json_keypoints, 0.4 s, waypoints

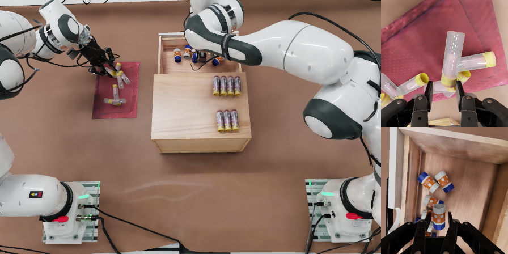R 548 9 170, -1 3 -100, -99 -14 0, 44. L 551 400 54, -24 -37 -90, 87 -49 -2, 35. Camera -50 27 1046, 32 2 -95, -1 -100 -3
{"right": {"points": [548.9, 5.2, 290.3, 580.2, 13.4, 170.3, 516.4, 4.7, 170.4]}, "left": {"points": [579.0, 445.0, 161.6, 574.7, 386.6, 53.3, 526.8, 413.5, 54.6]}}

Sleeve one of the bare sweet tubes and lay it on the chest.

{"right": {"points": [551.3, 6.9, 292.3, 560.3, 12.4, 172.3, 540.3, 9.6, 172.4]}, "left": {"points": [583.2, 441.2, 157.9, 565.3, 390.9, 50.0, 548.1, 401.0, 50.0]}}
